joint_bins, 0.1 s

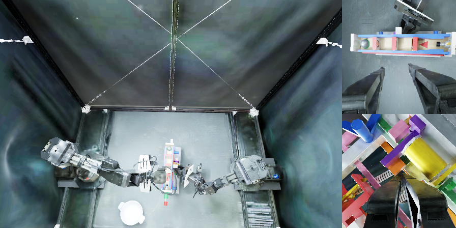R joints 20 19 42 70 -61 94, 19 -20 91, 59 75 -29, -57 13 -81, 0. L joints -21 -6 -2 30 75 -20, -37 64 319, 33 -52 -79, -93 -4 -36, 32. Camera -219 19 1244, 45 -2 -89, 1 -100 2

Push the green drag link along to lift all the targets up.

129 128 127 129 127 127 0 128 128 128 128 128 128 129
